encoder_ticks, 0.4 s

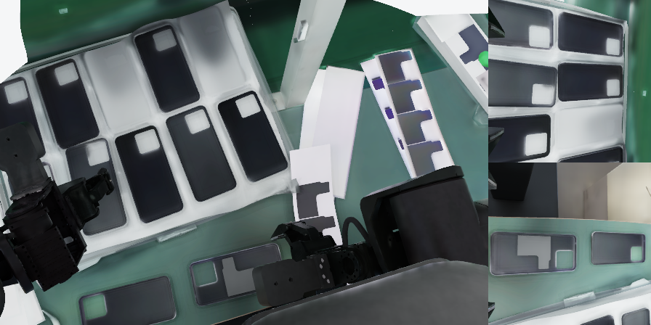R joints -22 -41 63 -154 -44 89 1, 156 -14 135, 1 46 -89, 100 -4 0, 105. L joints -42 79 -72 -134 116 15 63, 373 264 169, 49 5 -87, 9 -100 0, 88. Camera 183 42 865, 22 -6 -97, -27 -96 0
1794,1580,2764,295,1550,3062,2058,105,1570,2950,1228,526,3373,2222,2765,88

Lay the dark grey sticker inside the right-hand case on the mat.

1793,1574,2752,291,1531,3063,2048,107,1570,2950,1228,526,3373,2222,2765,88
